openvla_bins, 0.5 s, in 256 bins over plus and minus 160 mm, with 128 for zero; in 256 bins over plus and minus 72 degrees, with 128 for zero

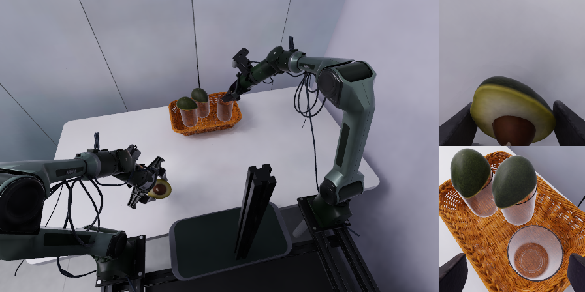R 41 -205 855, -64 28 72, 42 -66 63, 85. L -200 136 726, 22 43 87, 45 -84 30, 65. Camera 727, 0 -62 -79

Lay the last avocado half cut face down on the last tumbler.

103 153 60 86 132 159 247 138 57 136 180 134 166 153
